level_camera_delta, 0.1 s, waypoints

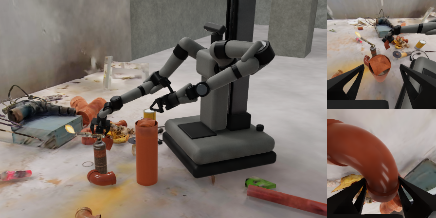R -382 868 1939, -22 96 16, -97 -21 -9, 67. L -27 557 1574, -74 45 50, 57 0 83, 89. Camera 974, 0 34 94, 100 0 0

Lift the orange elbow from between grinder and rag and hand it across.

R576540496471553463459 L500500499500501501501
